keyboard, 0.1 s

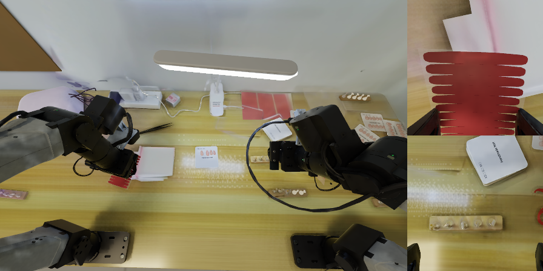R 220 447 186, -1 87 49, 100 0 2, 93. L -238 506 162, 1 100 2, 96 0 -27, 60. Camera 558, -1 88 47, 100 1 0

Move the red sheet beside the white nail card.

L> d14 s4 x4
